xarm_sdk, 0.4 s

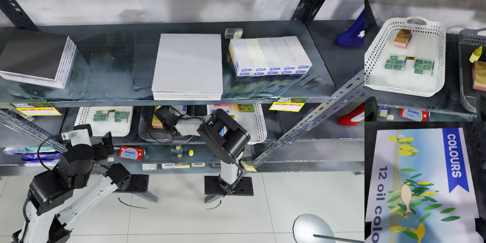R 326 7 419, 69 -3 -73, -4 -100 0, 82. L 119 277 641, 89 11 -45, 15 -99 5, 89. Camera -125 -44 1241, 46 3 -89, 3 -100 -2
right.set_servo_cartesian([325.9, 6.6, 418.7, 180.0, -43.3, -2.4])
right.set_gripper_position(711)
left.set_servo_cartesian([118.5, 277.0, 641.2, 174.2, -63.2, 13.7])
left.set_gripper_position(768)

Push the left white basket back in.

right.set_servo_cartesian([327.7, 6.7, 422.6, 179.5, -44.3, -2.1])
right.set_gripper_position(405)
left.set_servo_cartesian([118.6, 277.0, 640.0, 174.9, -63.1, 13.0])
